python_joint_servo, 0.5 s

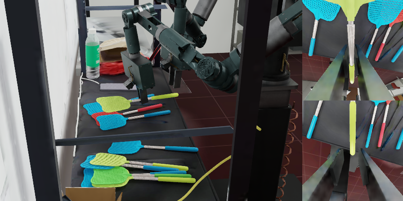R joints -59 107 47 -96 11 125 34, 332 -10 159, 6 3 -100, 30 -95 -1, 25. L joints -135 -106 151 -69 -43 104 -85, 442 23 119, -16 -5 -99, 30 -95 0, 7. Camera 559 1179 658, -11 -90 -42, -99 12 0
right.servo_j([-1.030, 1.861, 0.819, -1.671, 0.186, 2.183, 0.590])
right.gripper.move(0.025)
left.servo_j([-2.356, -1.843, 2.641, -1.196, -0.750, 1.809, -1.486])
left.gripper.move(0.007)

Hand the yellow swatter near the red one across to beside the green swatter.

right.servo_j([-1.011, 1.851, 0.810, -1.667, 0.206, 2.181, 0.604])
right.gripper.move(0.024)
left.servo_j([-2.339, -1.833, 2.611, -1.221, -0.733, 1.823, -1.453])
left.gripper.move(0.000)
